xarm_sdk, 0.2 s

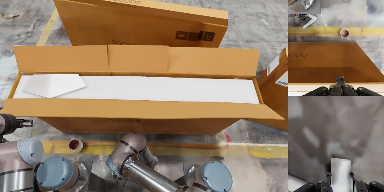R 119 148 19, 13 31 -94, -92 39 0, 35. L 190 469 850, 42 0 -91, -1 100 0, 1. Camera -89 -29 1567, 51 1 -86, 2 -100 1
right.set_servo_cartesian([118.7, 147.7, 19.1, -179.9, 19.8, -112.9])
right.set_gripper_position(336)
left.set_servo_cartesian([190.0, 468.9, 849.8, -179.8, 25.1, -179.5])
left.set_gripper_position(6)

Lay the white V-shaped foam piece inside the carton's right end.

right.set_servo_cartesian([118.6, 146.4, 70.6, -179.8, 20.0, -113.0])
right.set_gripper_position(0)
left.set_servo_cartesian([190.1, 468.9, 849.9, -179.8, 25.1, -179.5])
left.set_gripper_position(5)
